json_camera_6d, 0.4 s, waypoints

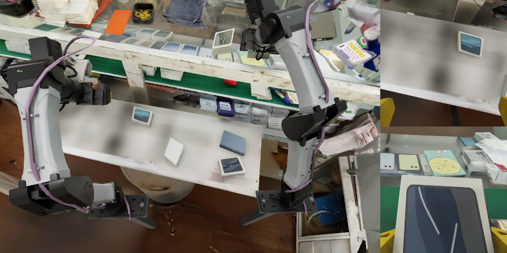R 235 -276 722, 21 -20 96, 97 14 -18, 70. L -315 -91 666, 1 3 100, 100 0 -1, 94. Camera 849, -1 -50 -87
{"right": {"position": [0.235, -0.276, 0.722], "rotation": [0.100, -0.969, -0.224, 0.972, 0.143, -0.185], "gripper": 0.070}, "left": {"position": [-0.315, -0.091, 0.666], "rotation": [0.000, -0.999, 0.035, 1.000, 0.000, -0.009], "gripper": 0.094}}

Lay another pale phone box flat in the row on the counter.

{"right": {"position": [0.232, -0.299, 0.697], "rotation": [0.132, -0.933, -0.336, 0.975, 0.183, -0.125], "gripper": 0.054}, "left": {"position": [-0.315, -0.091, 0.666], "rotation": [0.000, -0.999, 0.035, 1.000, 0.000, -0.009], "gripper": 0.094}}
